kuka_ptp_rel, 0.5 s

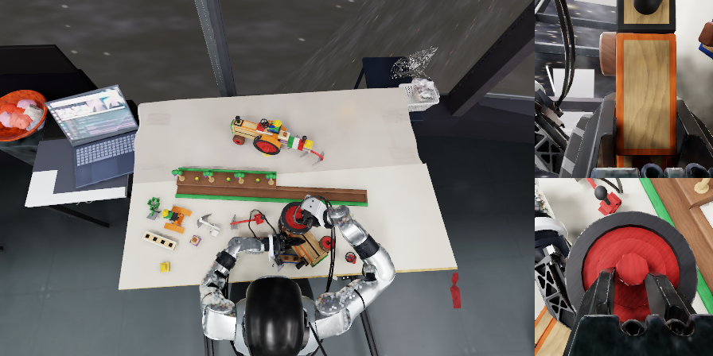R joints -51 -63 25 -15 49 62 48, 294 -98 121, 21 66 -72, 89 -44 -14, 25. L joints -32 23 -35 14 58 -55 -5, 212 -100 67, 1 -99 -12, -12 11 -99, 31. Camera 77 4 1031, 37 1 -93, -3 -100 -2

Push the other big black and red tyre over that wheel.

R: PTP_REL {A1 3.77, A2 0.53, A3 1.27, A4 -0.16, A5 -0.17, A6 -0.19, A7 -1.74}
R: GRIP(11.2)
L: PTP_REL {A1 0.44, A2 0.15, A3 0.23, A4 -0.52, A5 0.15, A6 0.33, A7 0.30}
L: GRIP(17.6)
